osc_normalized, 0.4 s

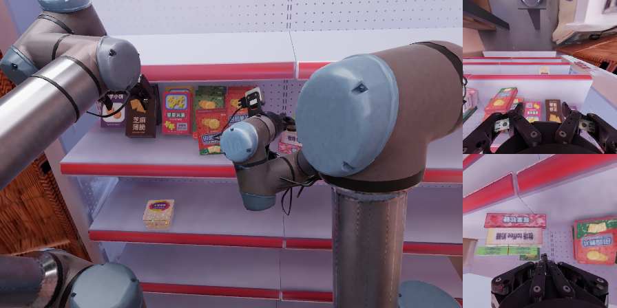R 504 -52 114, 91 -34 -26, 35 94 1, 0. L 377 333 206, 48 -1 -88, 2 100 -1, 87. Camera -344 -3 540, 83 10 -54, 9 -99 -4

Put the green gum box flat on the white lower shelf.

[-0.145, -0.189, 0.041, 0.496, -0.030, 0.009, 0.08, 0.000, 0.000, 0.000, 0.000, 0.000, 0.000, -1.00]
